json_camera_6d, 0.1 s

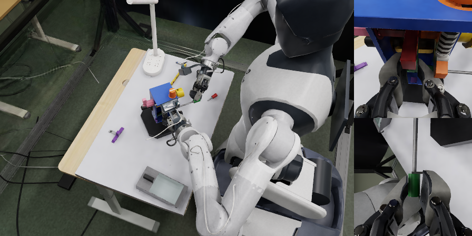R 84 -86 1382, -37 93 3, -29 -15 95, 16. L -47 -37 1283, -48 -59 64, 87 -42 26, 12. Camera 1244, 0 -54 -84
{"right": {"position": [0.084, -0.086, 1.382], "rotation": [-0.883, -0.339, -0.324, -0.289, -0.150, 0.945], "gripper": 0.016}, "left": {"position": [-0.047, -0.037, 1.283], "rotation": [-0.113, -0.687, -0.718, 0.870, -0.418, 0.263], "gripper": 0.012}}

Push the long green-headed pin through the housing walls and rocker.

{"right": {"position": [0.084, -0.086, 1.382], "rotation": [-0.883, -0.340, -0.324, -0.289, -0.150, 0.946], "gripper": 0.000}, "left": {"position": [-0.047, -0.037, 1.284], "rotation": [-0.111, -0.696, -0.709, 0.873, -0.409, 0.265], "gripper": 0.000}}
